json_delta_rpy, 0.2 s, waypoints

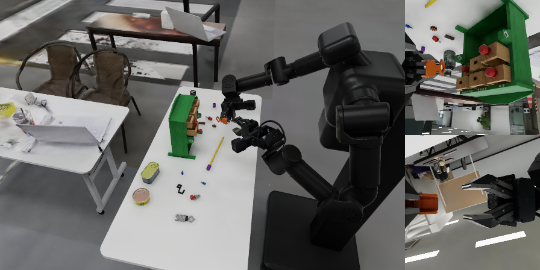R 465 -9 233, 9 97 23, 29 -24 93, 9. L 401 59 266, 71 -62 -34, 25 -23 94, 40. Camera 330 950 1042, 17 -70 -69, -97 -24 0

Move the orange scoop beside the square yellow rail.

{"right": {"position": {"x": -0.8, "y": 6.9, "z": 2.7}, "rotation": {"roll": -0.7, "pitch": -1.7, "yaw": 1.6}, "grip": 0.00}, "left": {"position": {"x": -0.1, "y": -0.2, "z": 0.0}, "rotation": {"roll": 0.1, "pitch": 0.0, "yaw": 0.0}, "grip": 0.37}}
